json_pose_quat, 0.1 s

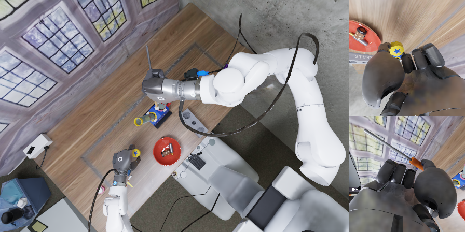R 614 -45 534, 81 -34 -48, -45 -89 -12, 15, tips -44 -149 233, -42 -173 233, -17 -140 135, 2 -140 134, 18 -144 125. L 521 240 154, -1 -15 -99, 95 -32 4, 40, tips -63 140 229, -62 192 229, -28 144 137, -6 147 132, 11 152 128. Camera 395 82 1123, 11 -13 -98, -74 -68 0
{"right": {"position": [0.614, -0.045, 0.534], "rotation": [0.068, 0.829, -0.229, 0.505], "gripper": 0.015, "thumb": [-0.044, -0.149, 0.233], "index": [-0.042, -0.173, 0.233], "middle": [-0.017, -0.140, 0.135], "ring": [0.002, -0.140, 0.134], "little": [0.018, -0.144, 0.125]}, "left": {"position": [0.521, 0.240, 0.154], "rotation": [0.059, 0.810, 0.581, -0.049], "gripper": 0.040, "thumb": [-0.063, 0.140, 0.229], "index": [-0.062, 0.192, 0.229], "middle": [-0.028, 0.144, 0.137], "ring": [-0.006, 0.147, 0.132], "little": [0.011, 0.152, 0.128]}}

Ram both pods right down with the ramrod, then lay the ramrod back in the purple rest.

{"right": {"position": [0.613, -0.056, 0.543], "rotation": [0.059, 0.826, -0.238, 0.508], "gripper": 0.000, "thumb": [-0.044, -0.148, 0.233]}, "left": {"position": [0.535, 0.234, 0.180], "rotation": [0.076, 0.809, 0.580, -0.056], "gripper": 0.000}}
